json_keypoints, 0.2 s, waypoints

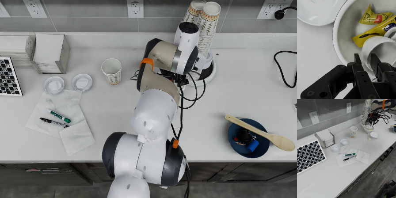R 719 -218 74, -6 -1 -100, 94 33 -6, 22. Camera 122 -73 1075, 46 -1 -89, 0 -100 1
{"arm": {"points": [726.0, -217.5, 194.0, 699.6, -225.1, 75.4, 738.9, -211.4, 73.1]}}

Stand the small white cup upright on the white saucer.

{"arm": {"points": [728.4, -218.6, 184.1, 704.8, -227.1, 64.8, 744.6, -212.5, 63.4]}}
